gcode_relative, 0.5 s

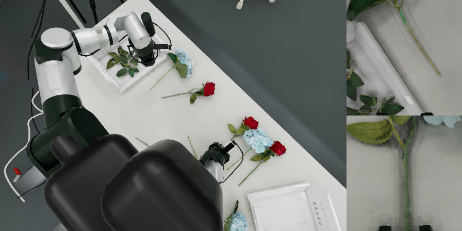R 349 -151 16, 63 -3 -78, -4 -100 1, 22. L 373 414 196, 8 -6 -99, -56 -83 0, 24. Camera 153 20 1056, 13 13 -98, 72 -69 0

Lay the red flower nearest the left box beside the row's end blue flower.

T1 G91 G1 X-2.6 Y1.4 Z5.2 A-0.2 B0.4 C0.3 S23.9
T2 G91 G1 X0.3 Y-5.3 Z-0.8 A0.0 B0.0 C0.0 S23.8
